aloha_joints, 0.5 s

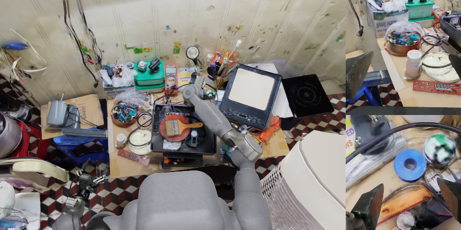R joints -7 74 -24 56 99 -27 67, 721 -177 80, 48 -22 -85, -41 -91 0, 67. L joints 119 -74 -64 -124 -28 -6 33, 307 336 211, 93 -26 -25, -28 -96 -4, 88. Camera 5 19 1322, 43 -3 -90, -5 -100 1
[2.081, -1.298, -1.121, -2.163, -0.482, -0.106, 0.578, 1.00, -0.127, 1.292, -0.420, 0.979, 1.732, -0.463, 1.177, 0.76]

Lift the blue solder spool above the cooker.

[2.081, -1.298, -1.121, -2.163, -0.482, -0.106, 0.578, 1.00, -0.077, 1.341, -0.516, 0.796, 1.755, -0.385, 1.081, 0.74]
